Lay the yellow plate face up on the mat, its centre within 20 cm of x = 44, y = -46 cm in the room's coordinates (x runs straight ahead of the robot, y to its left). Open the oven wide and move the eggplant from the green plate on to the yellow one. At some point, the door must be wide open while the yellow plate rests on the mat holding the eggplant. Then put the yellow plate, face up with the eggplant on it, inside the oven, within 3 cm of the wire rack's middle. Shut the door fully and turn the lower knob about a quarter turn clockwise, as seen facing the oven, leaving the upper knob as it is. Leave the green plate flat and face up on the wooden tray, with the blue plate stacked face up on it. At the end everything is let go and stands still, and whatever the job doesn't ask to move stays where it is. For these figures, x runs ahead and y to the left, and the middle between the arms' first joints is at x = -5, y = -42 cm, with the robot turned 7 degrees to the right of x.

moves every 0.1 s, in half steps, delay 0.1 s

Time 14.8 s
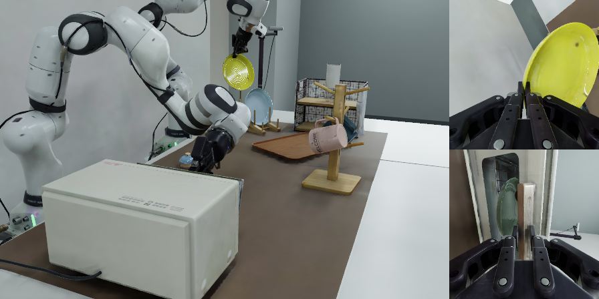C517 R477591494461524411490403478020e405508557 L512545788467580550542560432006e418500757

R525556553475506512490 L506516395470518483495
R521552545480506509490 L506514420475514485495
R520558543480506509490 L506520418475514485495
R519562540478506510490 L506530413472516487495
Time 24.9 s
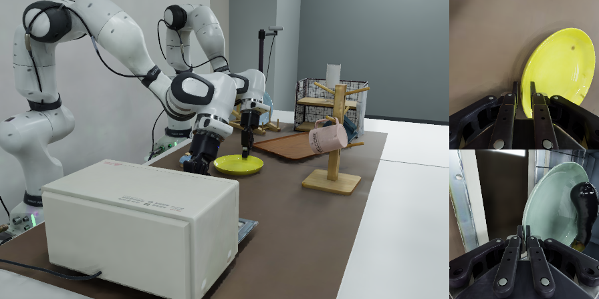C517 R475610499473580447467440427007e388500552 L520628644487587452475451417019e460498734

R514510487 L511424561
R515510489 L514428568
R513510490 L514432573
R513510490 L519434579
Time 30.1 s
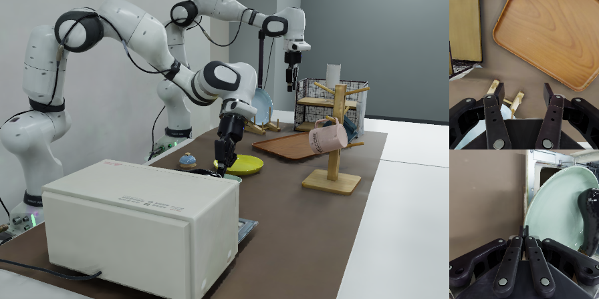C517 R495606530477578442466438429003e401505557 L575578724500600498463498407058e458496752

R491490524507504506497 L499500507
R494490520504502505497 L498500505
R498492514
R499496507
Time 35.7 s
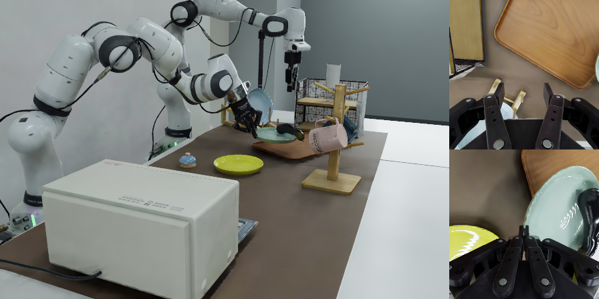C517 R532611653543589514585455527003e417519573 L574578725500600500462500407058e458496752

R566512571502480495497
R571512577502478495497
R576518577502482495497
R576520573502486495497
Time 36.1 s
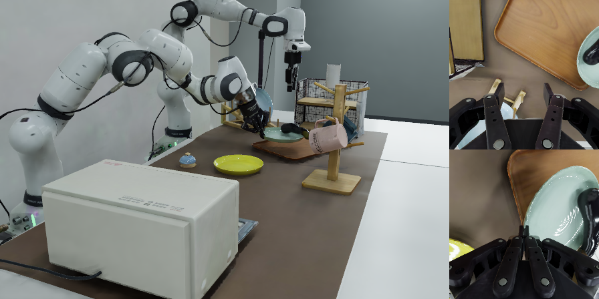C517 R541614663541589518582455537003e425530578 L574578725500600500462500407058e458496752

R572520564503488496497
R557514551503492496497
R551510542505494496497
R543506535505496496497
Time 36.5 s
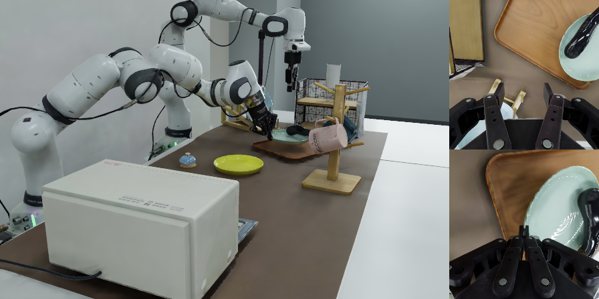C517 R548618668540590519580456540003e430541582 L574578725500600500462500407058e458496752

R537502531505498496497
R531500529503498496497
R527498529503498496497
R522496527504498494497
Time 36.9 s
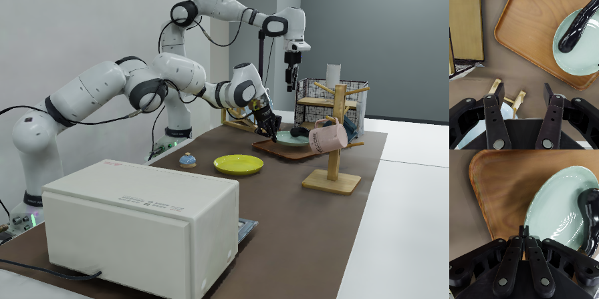C517 R553621670540590519580456541003e432549586 L574578725500600500462500407058e458496752

R522496527504498494497
R522498523505498496497
R521498521
R518496520
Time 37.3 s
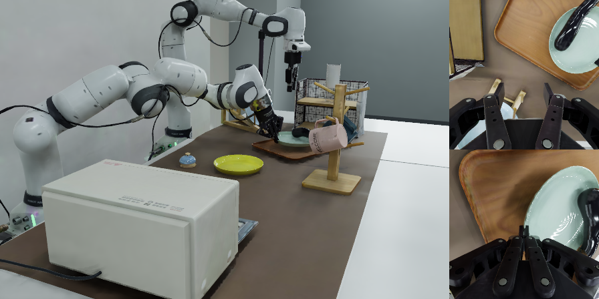C517 R554622672540589520580455540003e433553588 L574578725500600500462500407058e458496752

R514492520
R509490520
R506488517
R503486516
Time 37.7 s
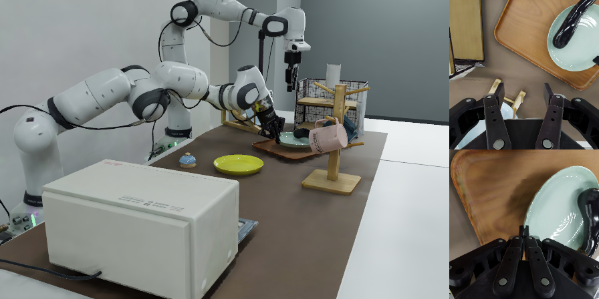C517 R556623672540589520580455540003e433556589 L574578725500600500462500407058e458496752

R503486516
R503488516
R503488516
R503488516
R503488516
R503488516
R501488517
R501488517
R502490514
R501492513
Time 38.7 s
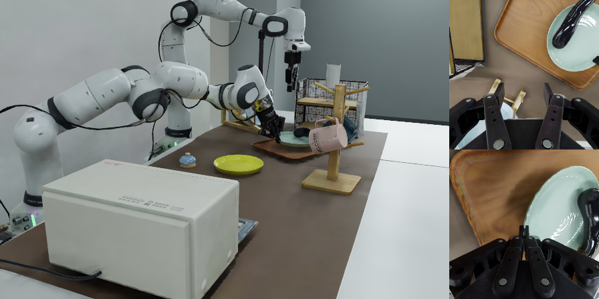C517 R556622673541589520580455540003e433556590 L574578725500600500462500407058e458496752

R503492512
R503492512
R503492512
R503494512
R501494513
R502494510
R502494508
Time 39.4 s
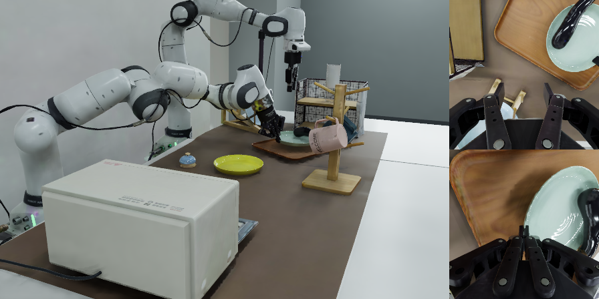C517 R556622673541589520579454540003e433556590 L574578725500600500462500407058e458496752

R502494508
R502496508
R502496508
R502500508
R502502508500498500497
R502512508
R502520508499498503497
R502524508500500504497
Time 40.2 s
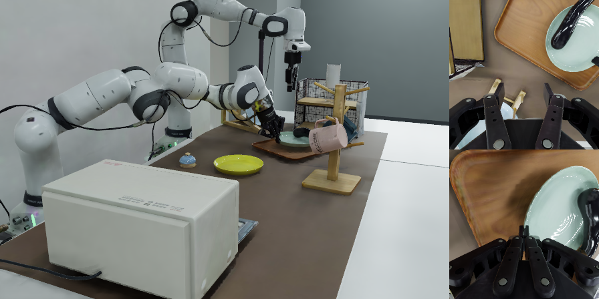C517 R556623673540589520579455541003e433557590 L574578725500600500462500407058e458496752

R504524509498500505497
R504516509
R507508510
R506502508502500499514
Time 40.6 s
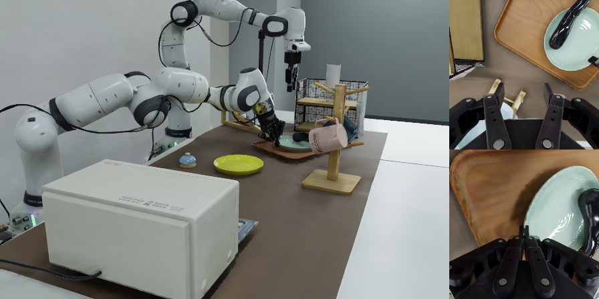C517 R556627674537591519581458542003e433561593 L574578725500600500462500407058e458496752

R504500505
R502498504502500499516
R501496502
R496492502500500500505
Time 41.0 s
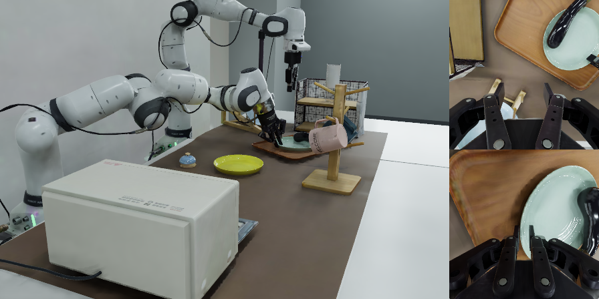C517 R556626674538591519581458541018e433563593 L574578725500600500462500407058e458496752

R494486501
R483468497
R473452490
R459442469500508500500
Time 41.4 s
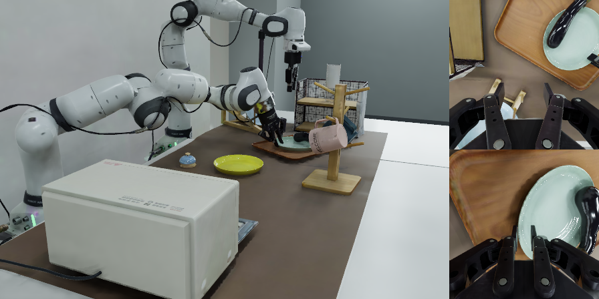C517 R557623674539590520580457541021e433560592 L574578725500600500462500407058e458496752

R444440447500516500500
R445456444498516501500
R435470422496522502500
R431482409496528500500
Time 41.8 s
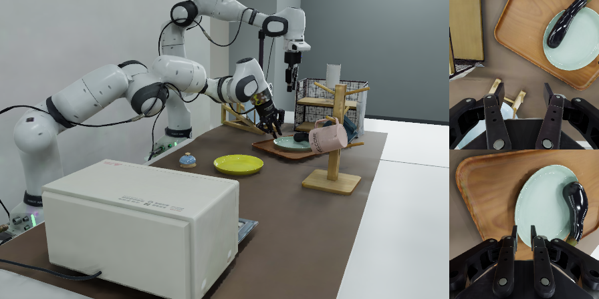C517 R553614671540590519582455535021e431548587 L574578725500600500462500407058e458496752

R427486397495534498500
R437494408494528496500
R434490403491528495500
R434488396493530494500
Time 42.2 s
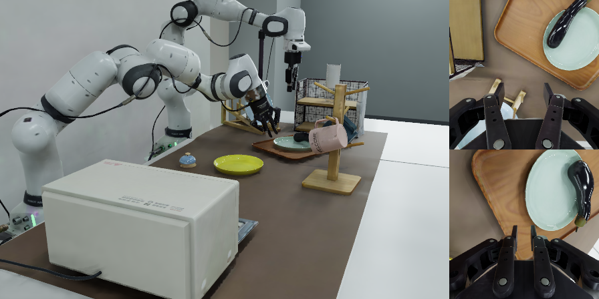C517 R548612663542590515586456524021e428536582 L574578725500600500462500407058e458496752

R430484389495534494500
R439488403495528494500
R435486400493530494500
R432484397495532494500
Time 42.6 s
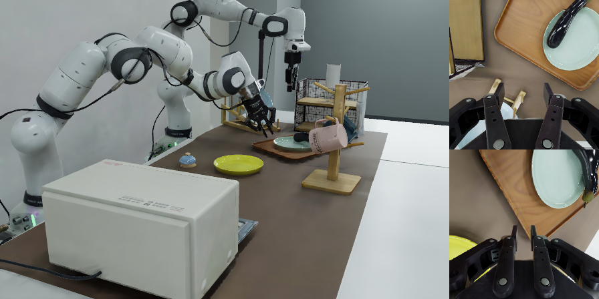C517 R542609651544589507589455511021e421525577 L574578725500600500462500407058e458496752

R429482392494536492500 L502500499
R438486405494528492500
R436484402494528492500 L504506494503504496500
R433484399497530493500 L506510489505508496500
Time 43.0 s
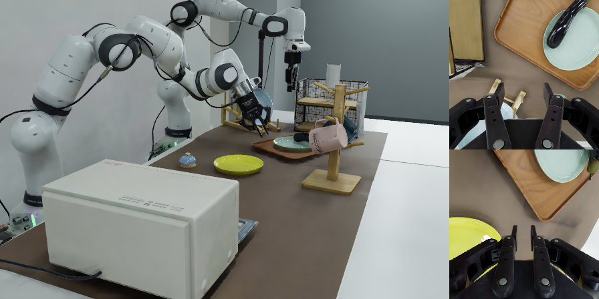C517 R537606642546589500589454499021e415518575 L574578725500600500462500407058e458496751

R429482390497534493500 L507516486507510497500
R438486405497528493500 L504512489507510497500
R432486406497530493500 L509520482511514495500
R426488402497532495500 L516528477514518491500
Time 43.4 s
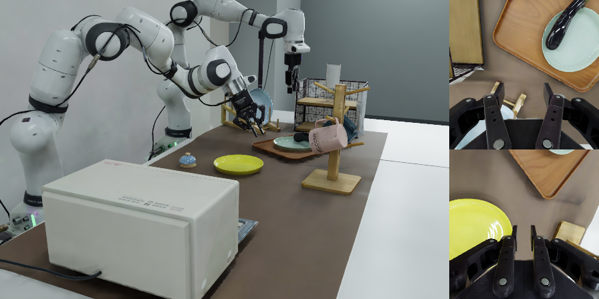C517 R532603633546588494587453486021e407511573 L575579723502600502459503409058e458496751

R418490397496536497500 L520536471517522490500
R411488389496540497500 L522544463519526489500
R404488390497542499500 L528548460522528490500
R403488393498540501500 L530550461522528490500
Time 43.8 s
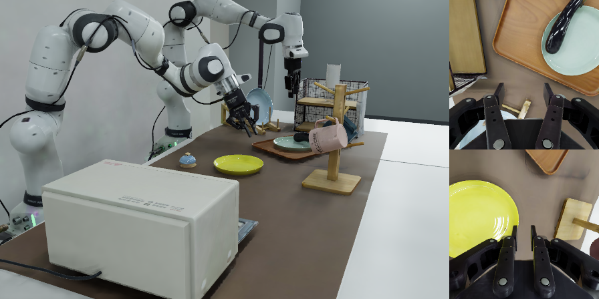C517 R523600621545588486583453470021e399505571 L577584718510599510449513415058e458496749

R400490395499540503500 L534552460524528489500
R398490395501542502500 L534554460524528489500
R399492397501542502500 L534552460522526490500
R399492397501544502500 L531554457518520492500
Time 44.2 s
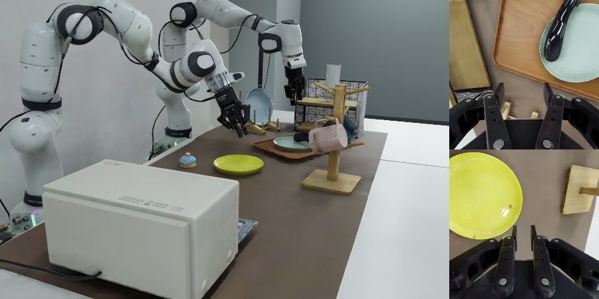C517 R515598612541589479578454457021e391501569 L579590712518597517439524425058e461497746

R397494398502544504500 L531556457514516493500
R400494399502542504500 L529556458513512494500
R400494399503542501500 L526556461512508497500
R400492399503544501500 L525554464508504498500
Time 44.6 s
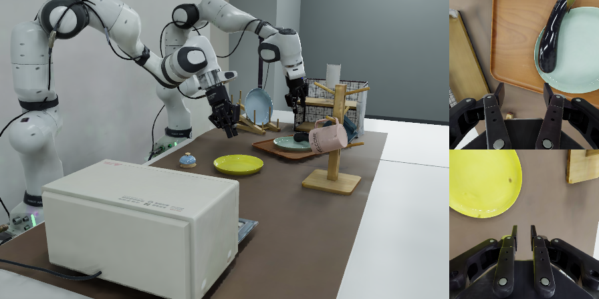C517 R505595601534590473569456443021e382498568 L582597705523595521434531432058e464498743

R401494401503544501500 L524550467506502499500
R406494407501540502500 L526538475
R414496416500536500500 L525528482
R423500426500530500500 L525518488
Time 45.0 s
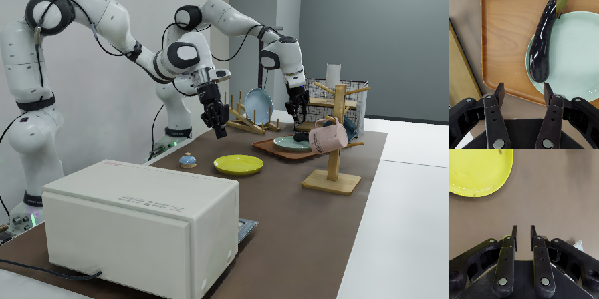C517 R496593591527591468559458430021e374496566 L582603700524595522432532434058e468499739

R432504435502526499500 L524514491
R438506443502524499500 L523512492
R445506449501520497500 L523510493
R449506453499518498505 L522510494
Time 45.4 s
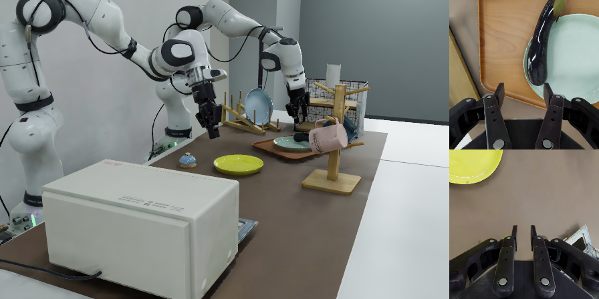C517 R490592584522591466551460424021e369495565 L582604699524595522432532434058e469500739

R451508457499516498505 L522510496
R451508457499516498505 L522508496
R453508456499516498500 L522508496
R453506456499516498500 L522508496
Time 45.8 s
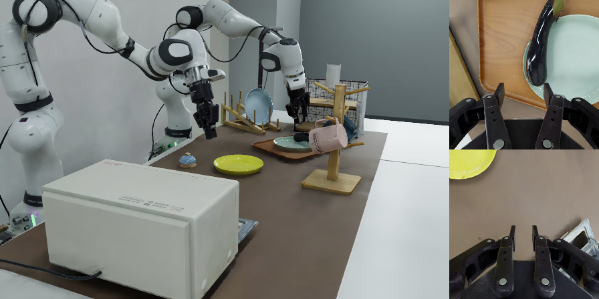C517 R488591583521591465549460422026e367495565 L582604699524595522432532434058e469500738

R457506460499514498500 L522510496
R462508465501512497500 L521510497
R463508469501510497500 L519510498
R464510470499510498500 L517508499
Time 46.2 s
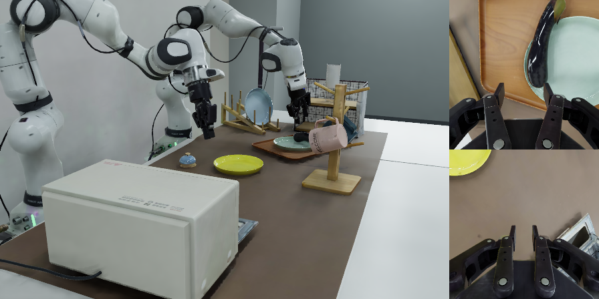C517 R487591581520592465546460421026e366495565 L583605698524594522433533434058e470500738

R467510471499508498500 L515504499
R467510471499508498500 L513504500
R467510471499508498500 L512504501
R467510471499508498500 L512504501
R467510471499508498500 L512504501
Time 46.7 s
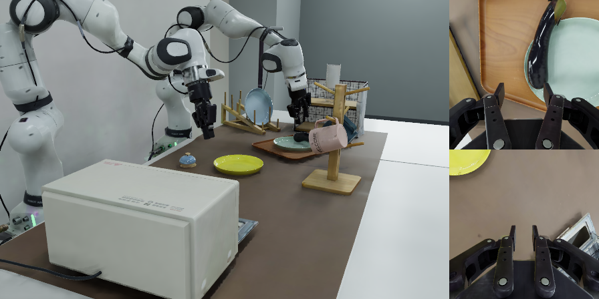C517 R486591580519592465546460421026e365495565 L584605698524594522433533434058e470500738

R468510475499506498500 L512504501
R474510483 L512504501
R485510492 L512504501
R492510497 L511504499
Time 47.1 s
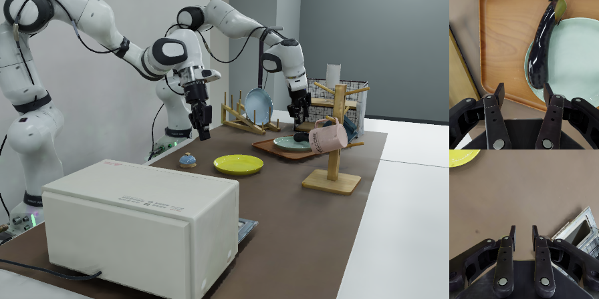C517 R483591578519591464544459420026e362495565 L584605698525594523433533434058e470500737

R497510499 L507504501
R500512500 L505502502
R500512500
R500512500 L500498504
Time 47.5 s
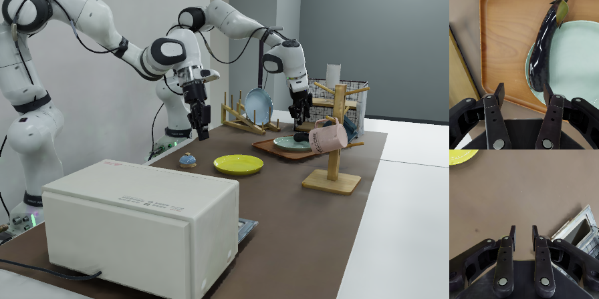C517 R483591577519591464543459420026e361495564 L585606698525594523433534434058e472501736

R500510500 L498498505
R500510500 L498498505
R500510500 L498498505
R500508500 L498498505
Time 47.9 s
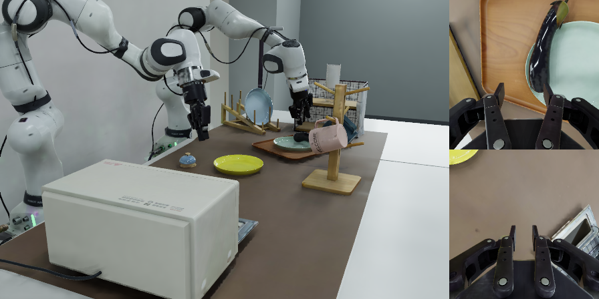C517 R482591577519591464543459420026e361495564 L585606698525594523433534434058e472501736

R502508499 L498498505
R503506501 L498498505
R503506501 L498498505
R501506502 L497498504
R501506502
R503506501
R503506501
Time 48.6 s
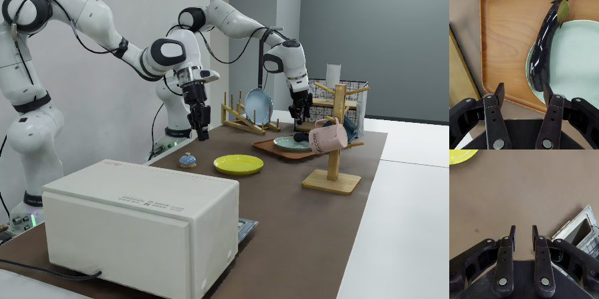C517 R482591577519591464543459420026e361495564 L585606698524594524433534434058e472501736

R503506501 L498506492
R503506501 L498514481
R503506501 L497530461
R500506500 L498546444
R500506500 L507560453
R500504500 L515570466
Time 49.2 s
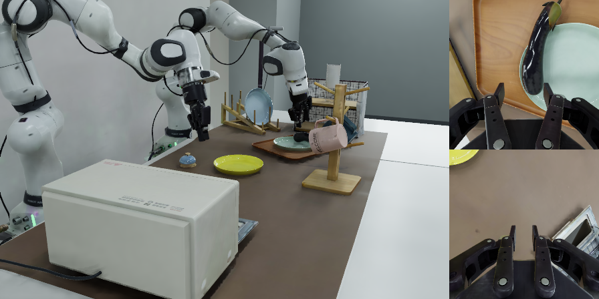C517 R482592577519591464543459420026e361495564 L584610693523594524433534434058e474502734

L523574487
L527574501
L526562508
L526552512
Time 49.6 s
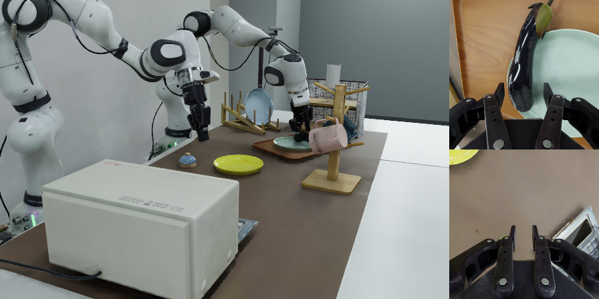C517 R482592577519591464543459420026e361495564 L586621692523594525433534434058e479505730

L522536510
L518524505
L514512502
L511506499
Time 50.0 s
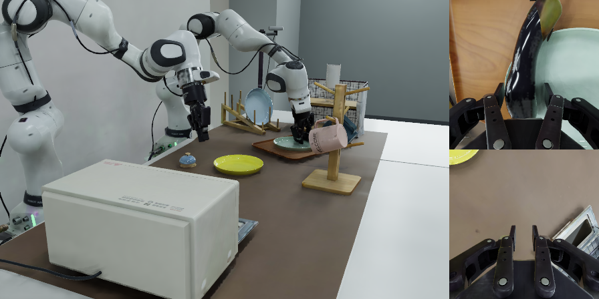C517 R482592577519591464543459420026e361495564 L587626693523594525433534434058e482507729

L511502499
L511502499
L511502499498502496460
L511502499498502496460
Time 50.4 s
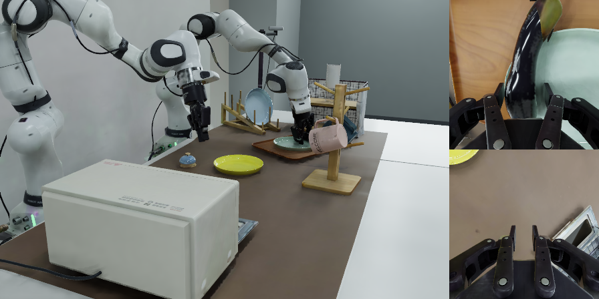C517 R482592577519591464543459420026e361495564 L587626693523594525433534434058e482507729

L509502500498502496460
L505506496496502497460
L503506496496502497462
L503506496496502497462
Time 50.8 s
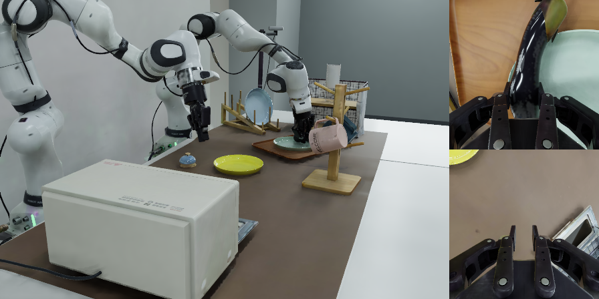C517 R482592577519591464543459420026e361495564 L588625694523594525433535435039e482507729

L503506496496502497462
L503506496
L503506496
L502508499
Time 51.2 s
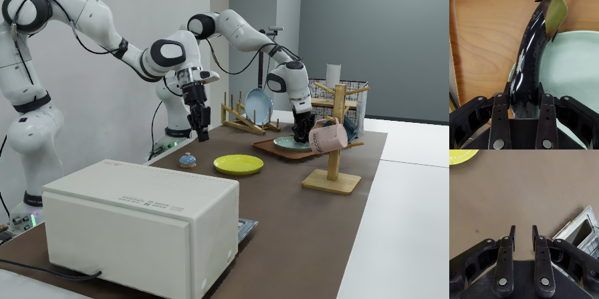C517 R482592577519591464543459420026e361495564 L588625693524594525433535435039e482507729

L500508500
L500498500
L500490500
L493460494
L486432489
L464406470496496500490
L438388456496490502490
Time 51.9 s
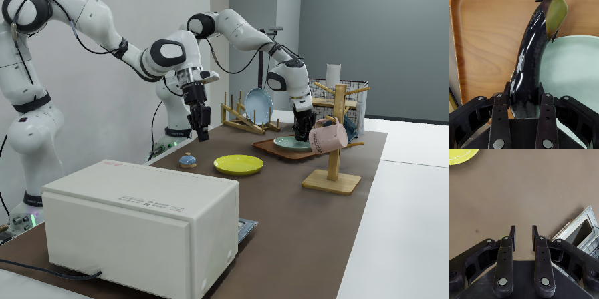C517 R482592577519591464543459420026e361495564 L589622692525594524433535435039e481506729

L416408442494480505490
L403436435490472507490
L404464437486470509490
L408484440486468509490
